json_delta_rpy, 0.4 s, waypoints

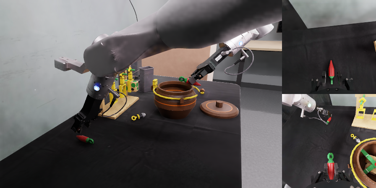R 396 106 179, 58 52 -62, 46 -84 -28, 16. L 664 302 59, 50 -3 -87, -5 -100 0, 30. Camera 275 695 364, 42 -83 -37, -90 -44 -2

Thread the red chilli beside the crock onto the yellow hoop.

{"right": {"position": {"x": -16.8, "y": -46.3, "z": -4.0}, "rotation": {"roll": 8.0, "pitch": -3.8, "yaw": 2.3}, "grip": 0.00}, "left": {"position": {"x": 0.0, "y": 0.0, "z": 0.1}, "rotation": {"roll": 0.0, "pitch": 0.0, "yaw": 0.1}, "grip": 0.43}}
